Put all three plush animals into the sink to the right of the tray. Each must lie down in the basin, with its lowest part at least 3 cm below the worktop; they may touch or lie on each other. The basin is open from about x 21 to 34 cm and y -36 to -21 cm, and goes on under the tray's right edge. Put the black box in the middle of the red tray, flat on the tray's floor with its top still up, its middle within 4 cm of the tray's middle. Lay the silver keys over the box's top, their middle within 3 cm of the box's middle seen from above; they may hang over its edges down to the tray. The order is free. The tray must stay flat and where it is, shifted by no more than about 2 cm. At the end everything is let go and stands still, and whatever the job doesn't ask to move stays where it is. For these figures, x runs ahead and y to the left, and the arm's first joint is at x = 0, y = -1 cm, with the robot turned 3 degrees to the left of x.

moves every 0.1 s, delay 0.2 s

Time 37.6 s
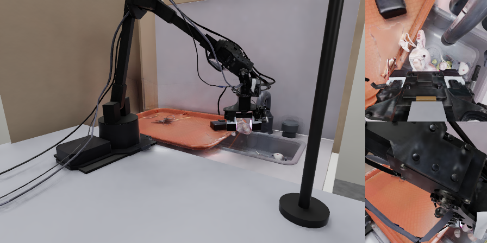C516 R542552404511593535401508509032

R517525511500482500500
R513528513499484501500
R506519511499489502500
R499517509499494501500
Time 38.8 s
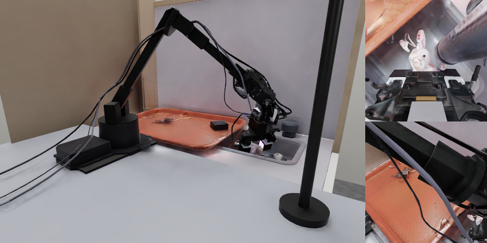C516 R551569410499593538403508476032

R494510504
R494510504
R495508503500500501514
R495506502500500501511
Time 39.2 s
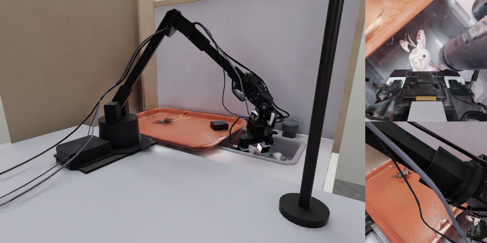C516 R550572411499592538403509476032

R496505501500500502506
R497504501
R497504501
R497503501
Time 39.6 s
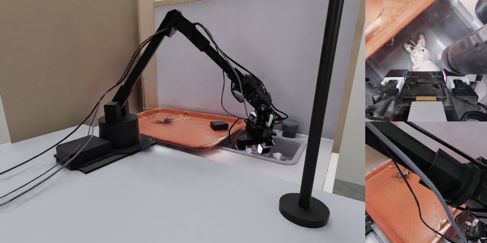C516 R549573411499592538403508476043

R498502501
R498502501
R498501500
hold
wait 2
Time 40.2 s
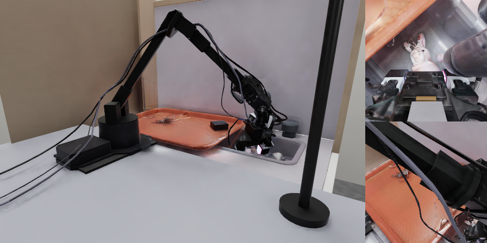C516 R549573411498592538403508476043

hold
R502487493
R503475486499501499500
R498464480497502497514
R492457476494502496514
R486461479492503496507
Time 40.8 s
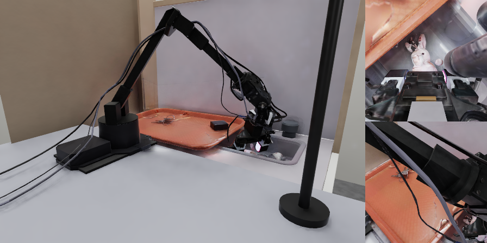C516 R548569411497592538404508474046

R481469485491504496500
R475478498492502496500
R472484507492500496500
R472490514492501497500
